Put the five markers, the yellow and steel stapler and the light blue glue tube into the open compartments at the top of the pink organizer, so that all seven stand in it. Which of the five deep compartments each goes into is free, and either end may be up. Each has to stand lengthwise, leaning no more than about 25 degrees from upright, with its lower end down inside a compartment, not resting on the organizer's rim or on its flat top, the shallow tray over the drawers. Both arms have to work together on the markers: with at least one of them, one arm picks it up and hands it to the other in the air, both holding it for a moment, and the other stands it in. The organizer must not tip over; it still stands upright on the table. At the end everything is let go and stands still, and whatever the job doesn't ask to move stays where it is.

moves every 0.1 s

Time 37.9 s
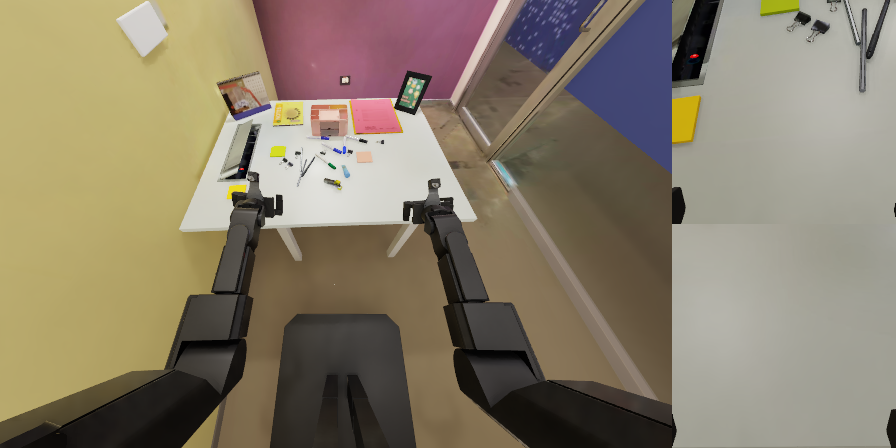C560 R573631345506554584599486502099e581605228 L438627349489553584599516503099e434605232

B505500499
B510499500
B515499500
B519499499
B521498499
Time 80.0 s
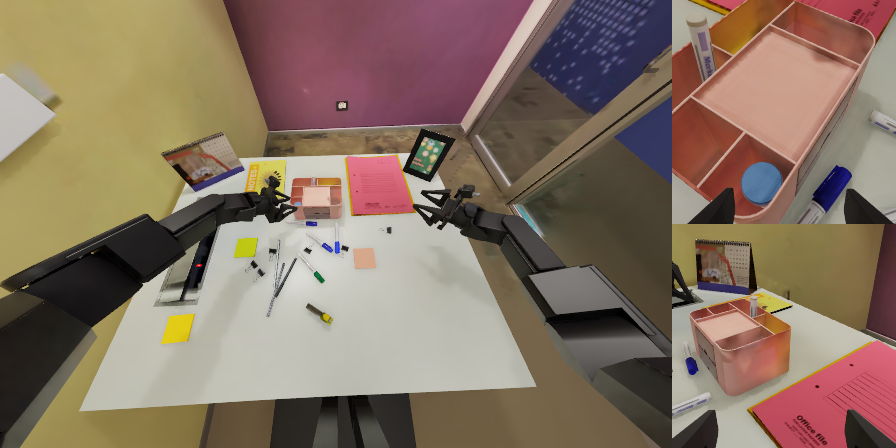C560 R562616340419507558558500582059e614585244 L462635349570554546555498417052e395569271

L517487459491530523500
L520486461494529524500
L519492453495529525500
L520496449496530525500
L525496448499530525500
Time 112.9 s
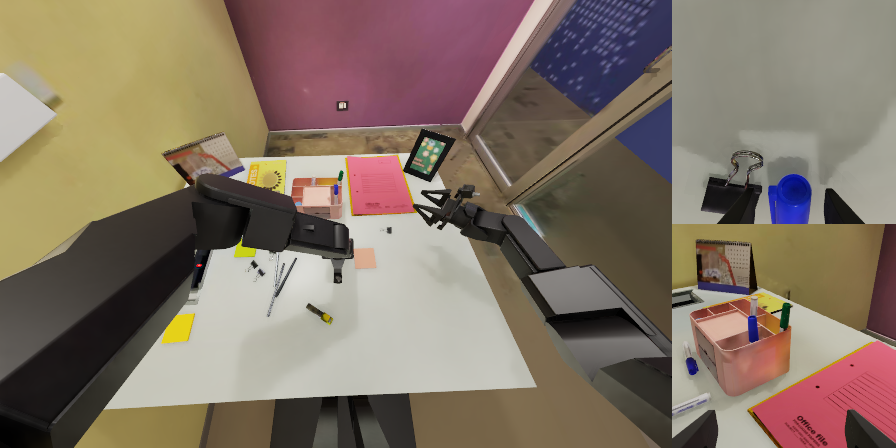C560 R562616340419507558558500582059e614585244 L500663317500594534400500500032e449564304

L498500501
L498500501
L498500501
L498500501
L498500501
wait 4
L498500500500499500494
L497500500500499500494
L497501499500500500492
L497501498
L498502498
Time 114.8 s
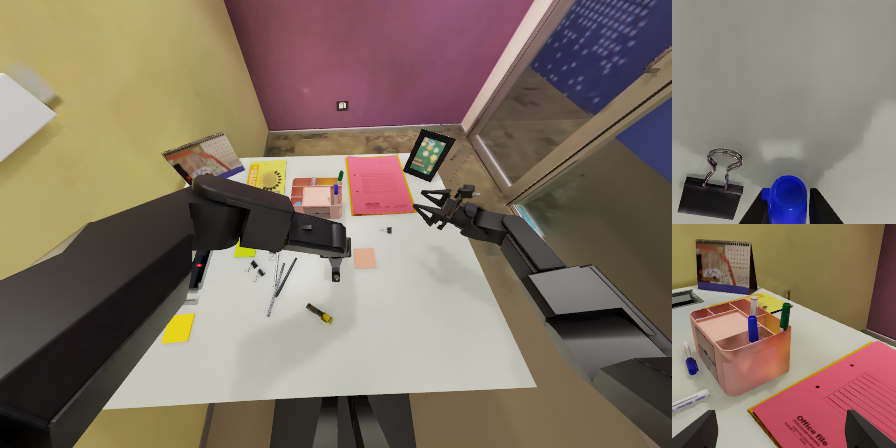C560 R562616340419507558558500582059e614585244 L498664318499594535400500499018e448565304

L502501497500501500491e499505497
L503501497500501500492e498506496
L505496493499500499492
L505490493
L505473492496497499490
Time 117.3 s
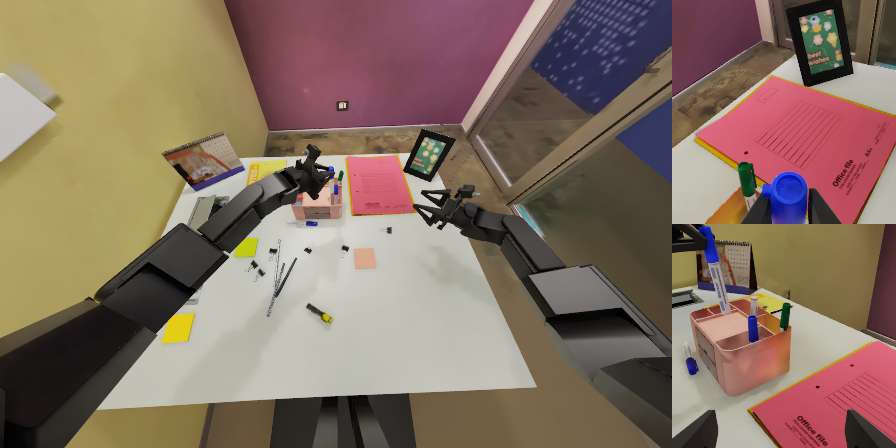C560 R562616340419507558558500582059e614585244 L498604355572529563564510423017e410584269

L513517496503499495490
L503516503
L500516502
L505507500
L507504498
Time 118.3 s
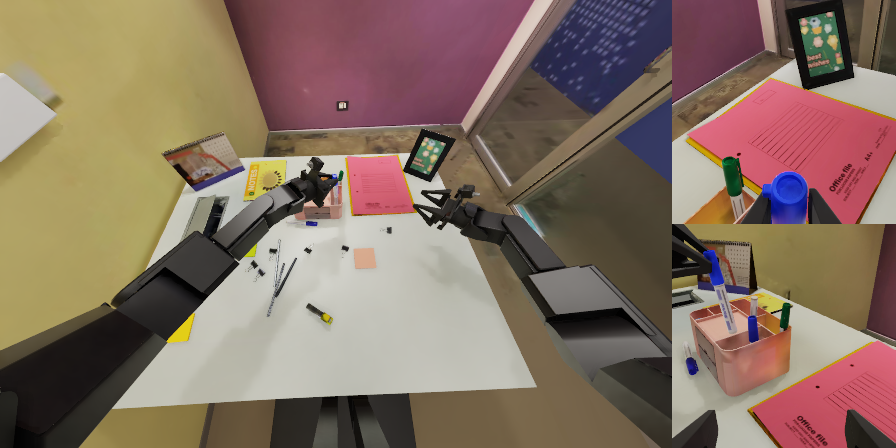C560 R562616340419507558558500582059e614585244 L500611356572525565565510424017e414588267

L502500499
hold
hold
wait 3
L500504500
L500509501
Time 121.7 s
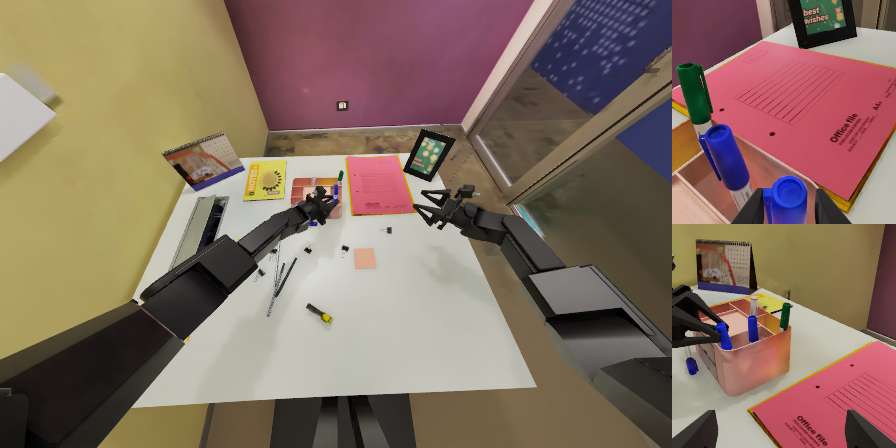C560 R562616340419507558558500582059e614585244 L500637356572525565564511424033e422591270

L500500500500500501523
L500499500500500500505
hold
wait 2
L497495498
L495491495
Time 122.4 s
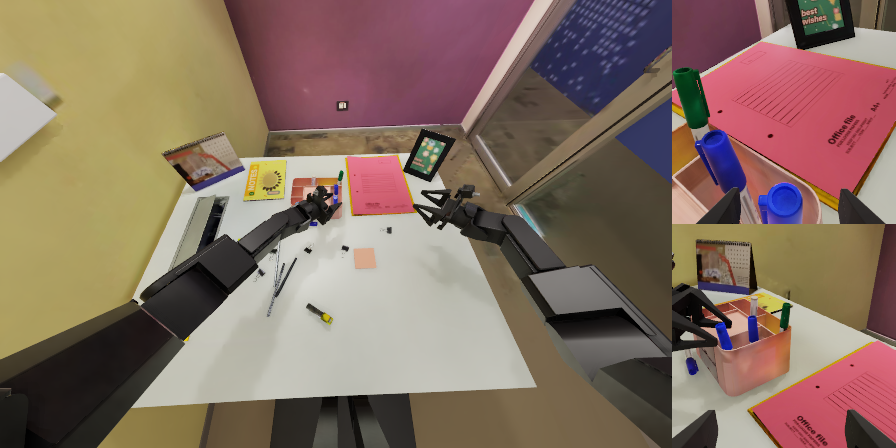C560 R562616340419507558558500582059e614585244 L501635355572525564563512424046e421590269

L489482485499501501511
L481480476497502502511
L483485455491510511507
L490491441485518520500
L497487434486522522500
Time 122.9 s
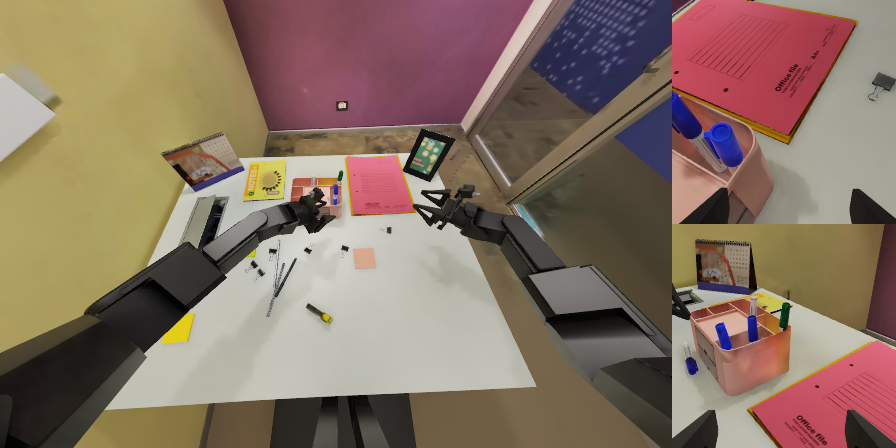C560 R562616340419507558558500582059e614585244 L495631336572553544547509412057e407586263

L501491432488523523500
L503491433491523523500
L502492433493522523500
L502495430494522524500e498497501
L502497429496522524500e505503501
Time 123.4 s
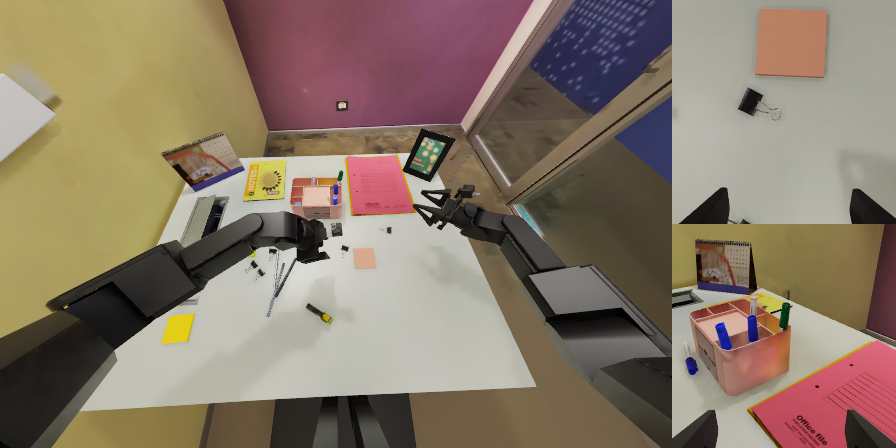C560 R562616340419507558558500582059e614585244 L492631302545589508506507400057e402580265

L506497429498522523500
L508499426499524524500
L513498430501525524500
L513500434503526524500
L512505442506526523500e572453602
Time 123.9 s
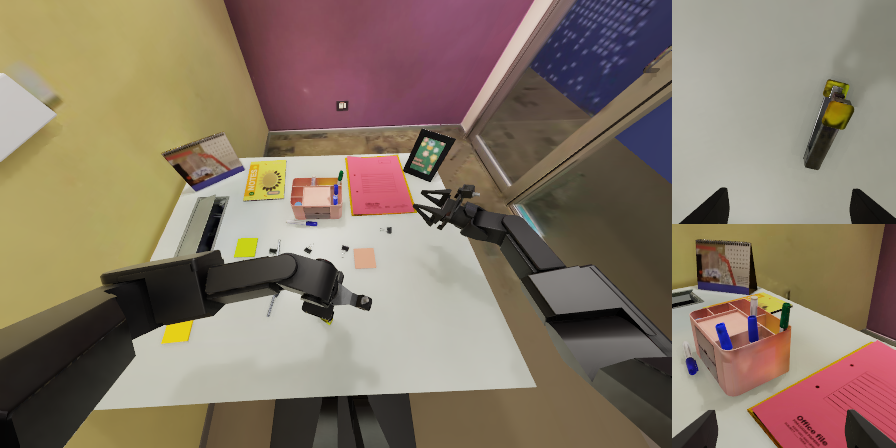C560 R562616340419507558558500582059e614585244 L494633269502600500468501405057e415581275

L499507453511529528500e620430619
L496519467508522521500e599455576
L492531478505516513500e564483532
L490528492501507506500
L492522502501497503500
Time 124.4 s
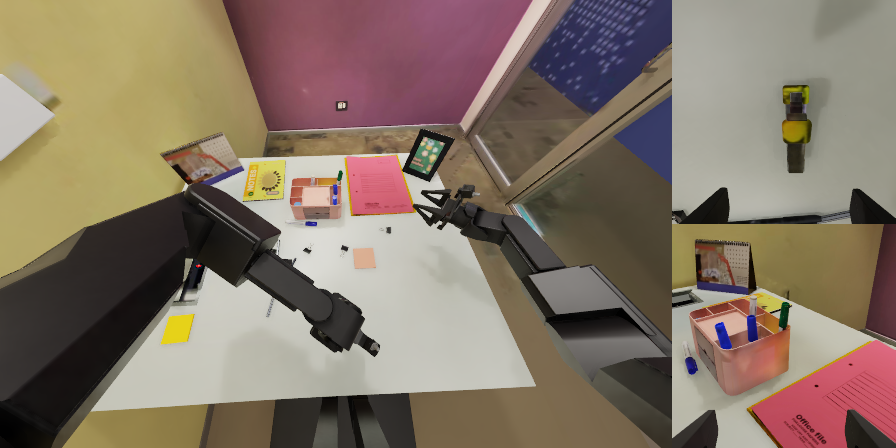C560 R562616340419507558558500582059e614585244 L495640259484598512446501416057e443568301

L494514501500498502500
L495510499
L496506500e493507494
L495505499e493507494
L497505499499497501500
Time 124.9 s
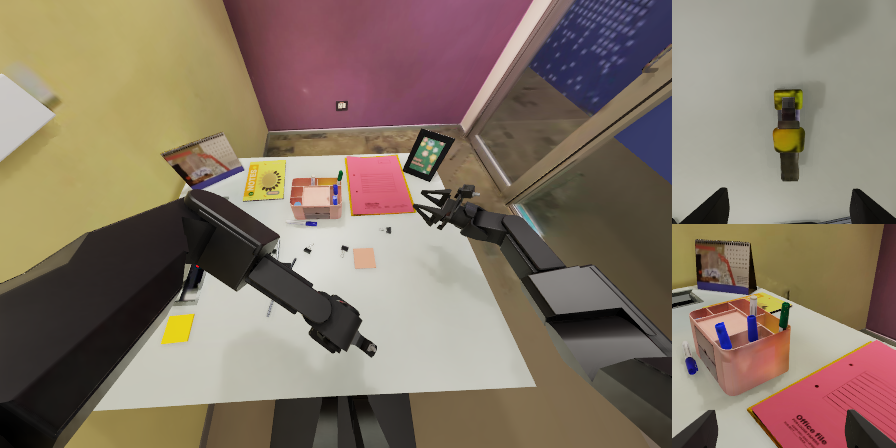C560 R562616340419507558558500582059e614585244 L494643258483598511446500416057e442570299

L498503502
L499503502
L499502500
L499501500
hold
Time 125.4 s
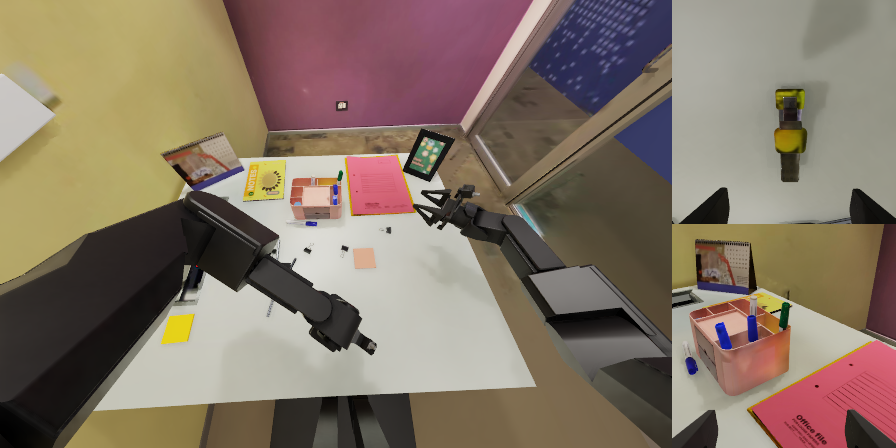C560 R562616340419507558558500582059e614585244 L493643259482598511447500415057e442571299

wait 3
L499506500
L499511500
L498523499500499501500
L498532499e496519484
L497538499e495523480
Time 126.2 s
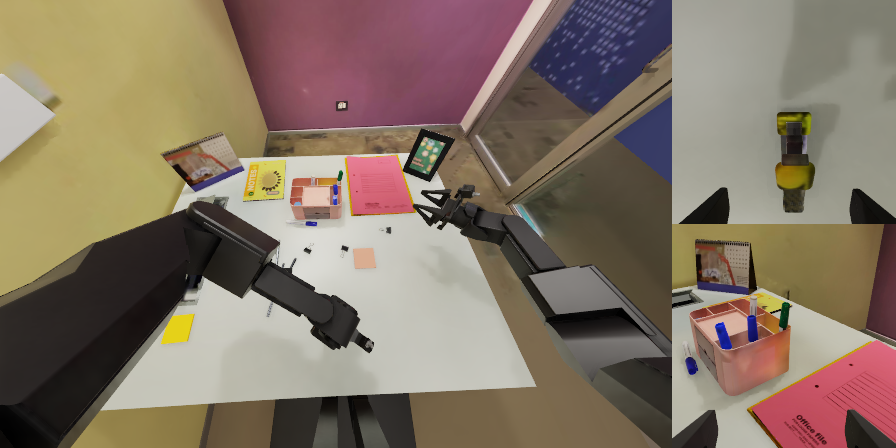C560 R562616340419507558558500582059e614585244 L493653259482598511447500415057e441575295

L498538498499497501500
L498528504
L499520506
L502511502e496511489
L503507499e494512487
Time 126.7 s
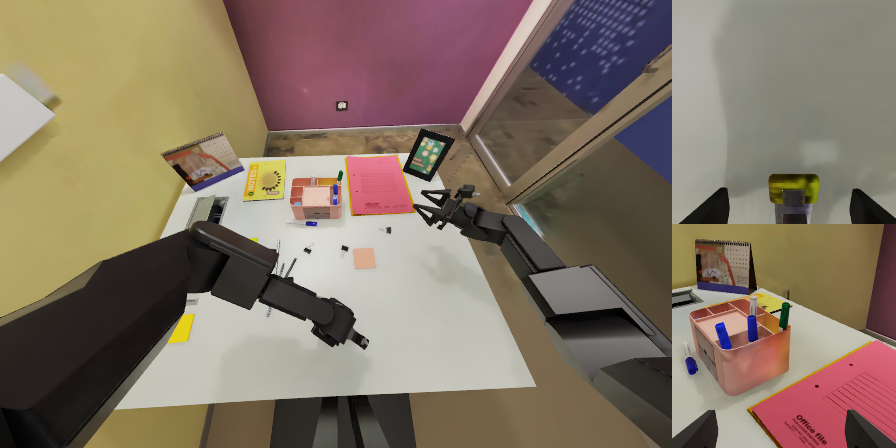C560 R562616340419507558558500582059e614585244 L493664259481598511448499415057e440581290

L504503495
L499501502
L498501503
L498500503
L498500503
L498501503
L498500503
L498500503
L498500503501500500460
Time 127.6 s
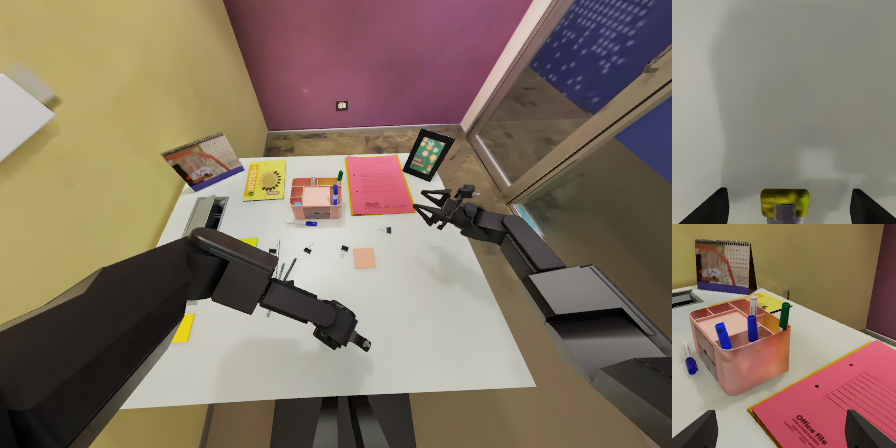C560 R562616340419507558558500582059e614585244 L493665258482598510449499414050e439583288

L498500503501500500460
L498489503500500500468
L499479503500500500489
L499459513498495495492e476482509
L501443524497490491492e465470515
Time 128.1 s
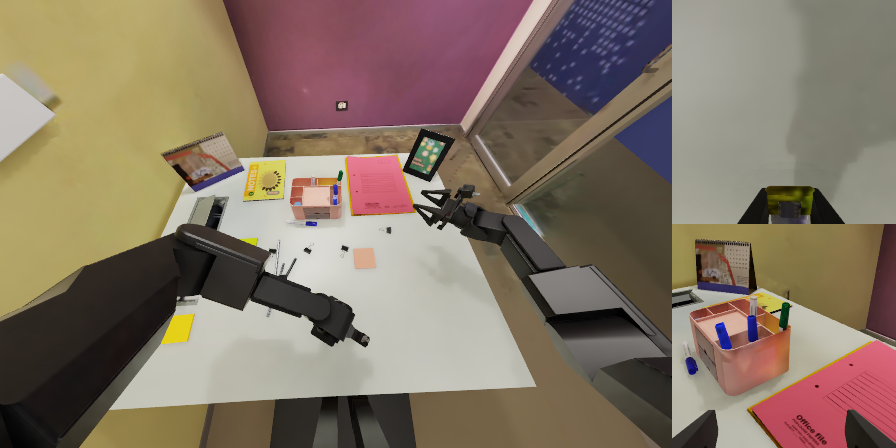C560 R562616340419507558558500582059e614585244 L491656261482598506454497411019e432579289

L496441539497482486493
L496446545497477481490
L491453548497473480490
L489457550499473480490
L489460553502474480490
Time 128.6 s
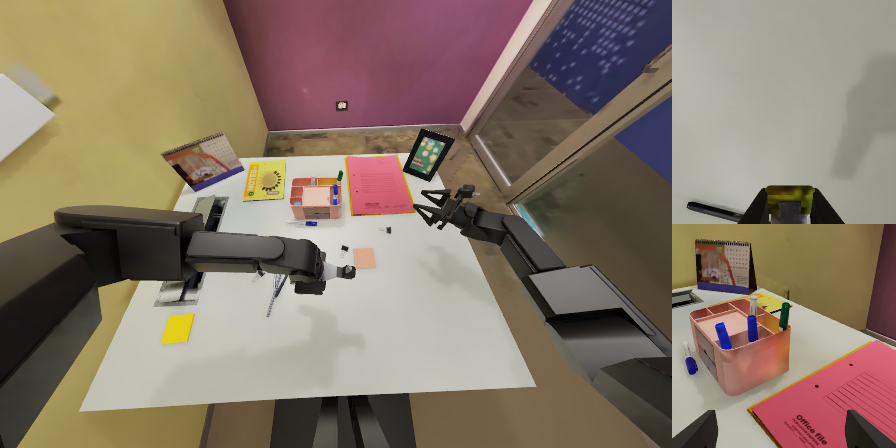C560 R562616340419507558558500582059e614585244 L486636282509600498494498400019e407563289

L489462555503474481490
L487466557505474482490
L488468560507474482490
L484472561507474483490
L483475562509474485490
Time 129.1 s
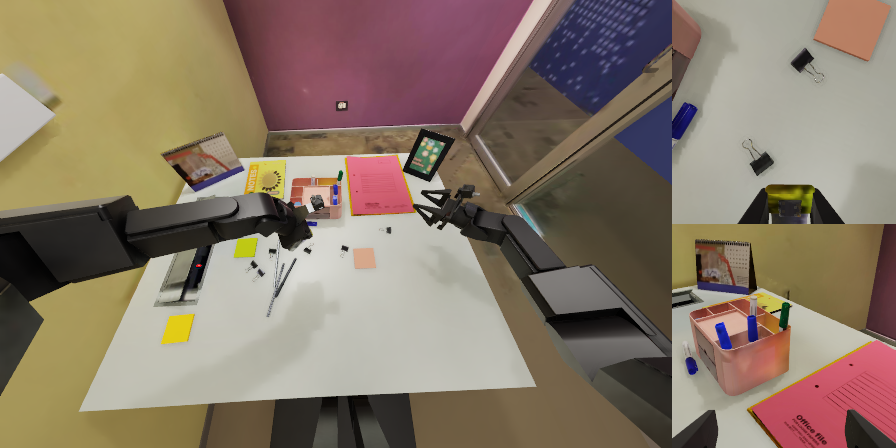C560 R562616340419507558558500582059e614585244 L479618315542588522545501411019e390553279

L483480559509473486490
L485482557510474486490
L485483556512473486490e502519488
L485484557514472487490e508526491
L490488554516472488490
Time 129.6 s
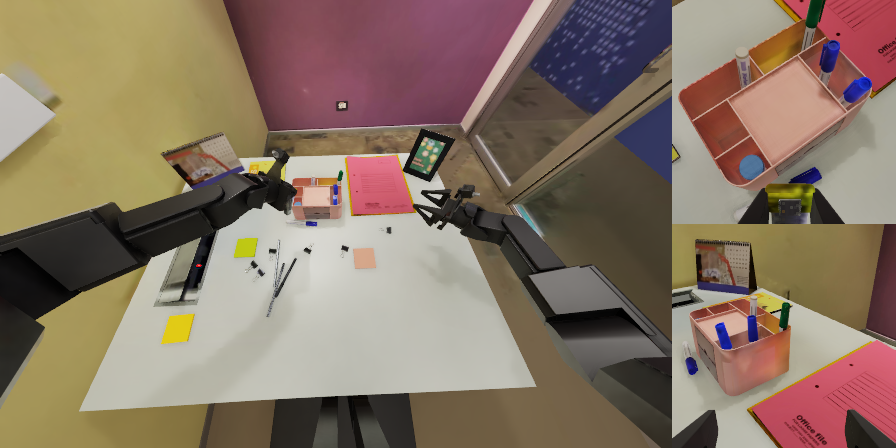C560 R562616340419507558558500582059e614585244 L467609346537568564585503447019e389559273

L499488553518473488490
L500491548519473490490
L499496545519472492490
L501509537516476494490
L503519533513480497490
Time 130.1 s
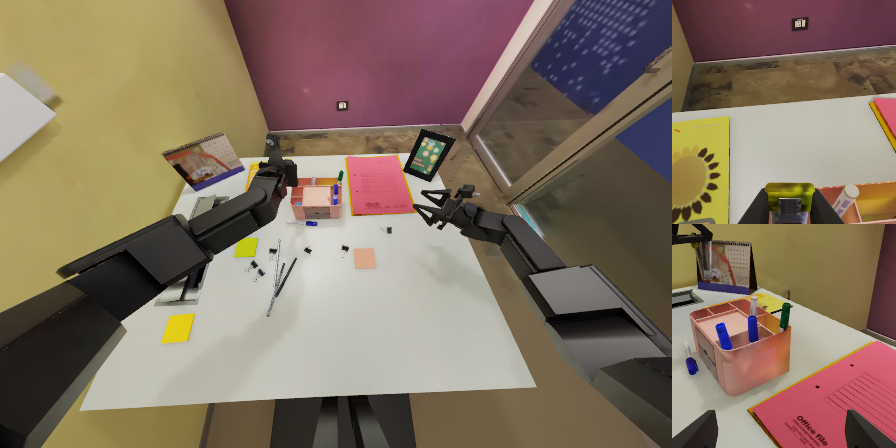C560 R562616340419507558558500582059e614585244 L461606370504535594600502495019e405575276

L503528518506489499490
L505531506500497499490e522520495
L504522499e512514492
L503515500
L511505501
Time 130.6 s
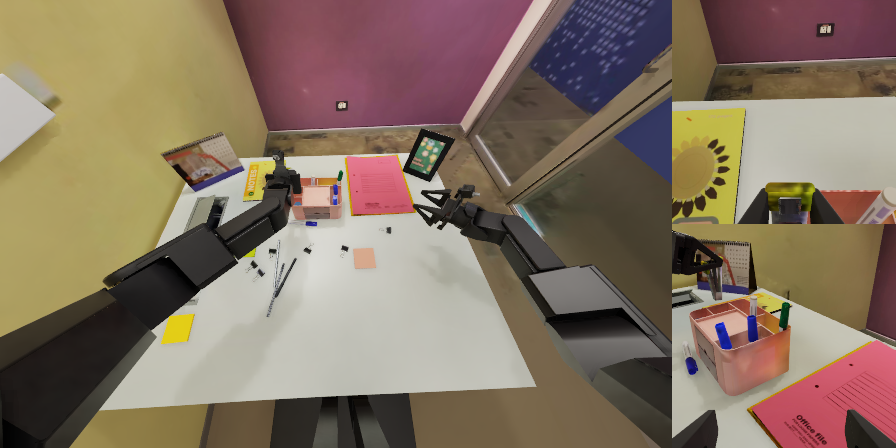C560 R562616340419507558558500582059e614585244 L459618373497533594600503502019e413582274

L513501501
L513498501
L513497501
L513497501
L513497501
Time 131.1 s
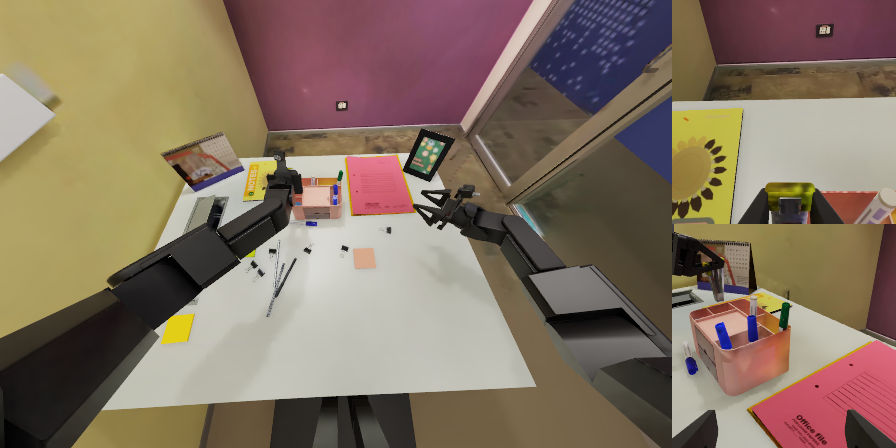C560 R562616340419507558558500582059e614585244 L461618373498533595600502502019e414583274

L510497500
L504497500
L502498500
hold
L501503500
L501506500499500499490
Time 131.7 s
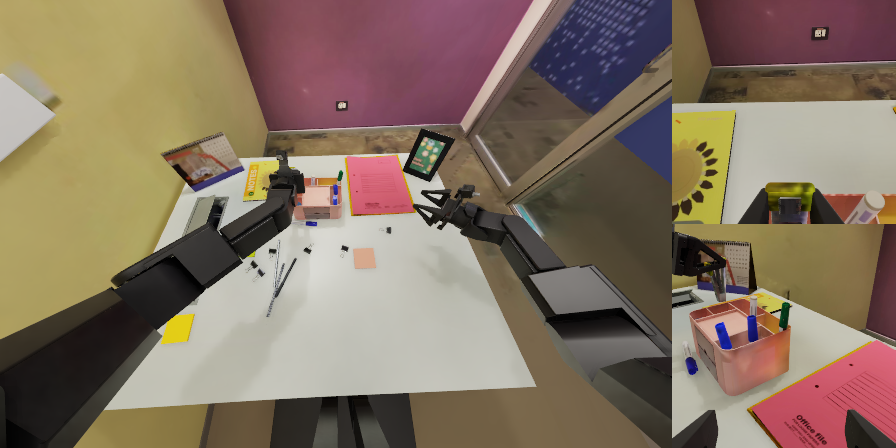C560 R562616340419507558558500582059e614585244 L462618373499532595600501501019e415584274

L501517500
L500526499497499500490
L498534497496499501490
L498535497
L496535498
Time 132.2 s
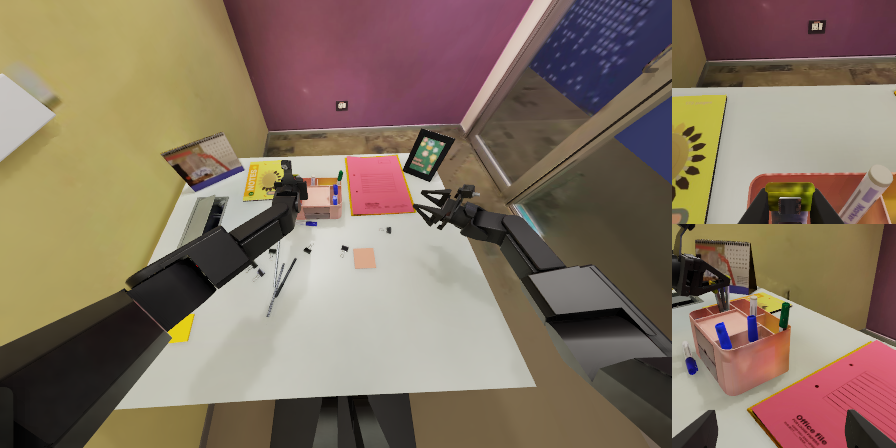C560 R562616340419507558558500582059e614585244 L463628374500532595600500500019e419586274

L496535498
L496528498
L496523497
L497514498
L498510498
